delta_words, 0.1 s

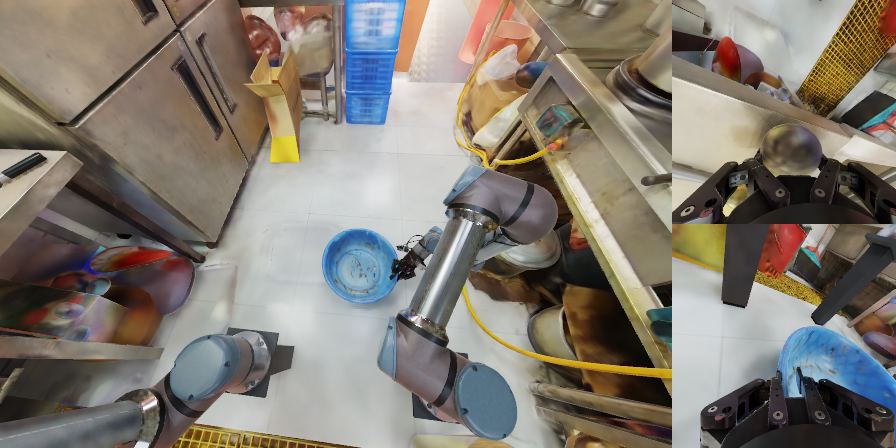R 246 1075 302, -61 62 -49, -79 -47 39, 24. L -875 388 131, -45 81 -38, 40 -20 -89, 80. Camera 1208, -3 87 50, 100 4 0

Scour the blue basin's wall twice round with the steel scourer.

R right 0 tipaway 0 close 24 L right 10 up 35 away 2 tipaway 2 ccw 1 tipleft 1 close 40
